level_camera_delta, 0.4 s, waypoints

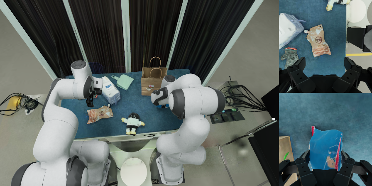R 210 1152 619, 0 100 0, -8 0 -100, 65. L -276 912 507, -2 100 -2, 2 -1 -100, 85. Camera 1220, 2 85 52, 100 -2 0

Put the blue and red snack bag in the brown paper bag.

R499347499500496500499
